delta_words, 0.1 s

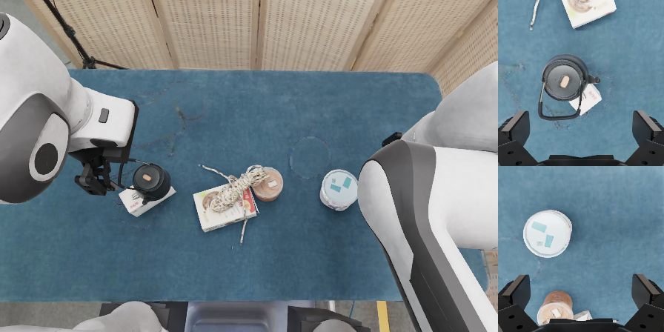R 255 541 161, 0 100 1, -11 1 -99, 85. L -242 539 206, 1 100 0, -7 0 -100, 85. Camera 850, 1 94 35, 100 -1 0

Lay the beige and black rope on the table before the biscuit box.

L right 18 down 12 away 4 ccw 3 tipleft 1
